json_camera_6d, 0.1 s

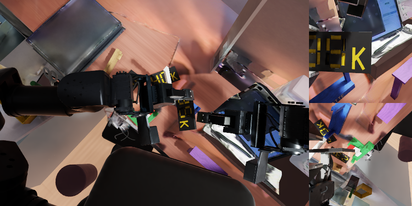R 141 38 602, -64 -7 76, -76 -7 -64, 38. L 87 -16 666, 76 3 65, -64 20 74, 62. Camera 853, 0 -20 -98
{"right": {"position": [0.141, 0.038, 0.602], "rotation": [-0.098, 0.995, 0.003, -0.761, -0.073, -0.644], "gripper": 0.038}, "left": {"position": [0.087, -0.016, 0.666], "rotation": [0.102, 0.980, -0.171, -0.638, 0.196, 0.744], "gripper": 0.062}}

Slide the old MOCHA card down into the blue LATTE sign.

{"right": {"position": [0.137, 0.038, 0.607], "rotation": [-0.099, 0.995, 0.004, -0.761, -0.073, -0.644], "gripper": 0.038}, "left": {"position": [0.087, -0.016, 0.666], "rotation": [0.103, 0.980, -0.169, -0.639, 0.196, 0.744], "gripper": 0.022}}
